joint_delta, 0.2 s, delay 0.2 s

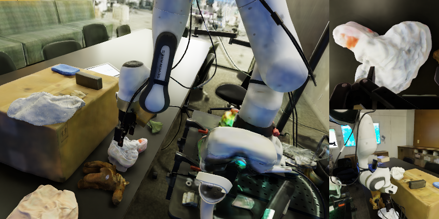R joints 0 37 2 -139 -17 178 22, 447 37 107, 1 0 -100, 8 100 0, 88. Camera 177 666 688, 17 -84 -51, -94 -29 16

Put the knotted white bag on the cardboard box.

R471499509509493479474499
